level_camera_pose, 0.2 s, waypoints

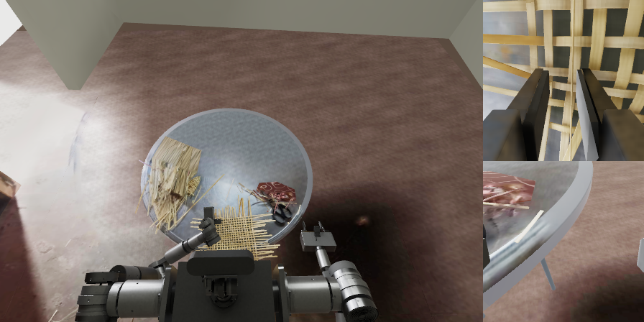R 378 1288 470, -1 40 92, 100 2 0, 80. L -149 1331 497, 0 93 38, 8 38 -92, 14. Camera 1353, 1 83 56, 100 -1 0
R594822367499540592600502500080 L463833374500593538508538408014

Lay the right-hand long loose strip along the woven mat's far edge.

L463831372499593537508537408014
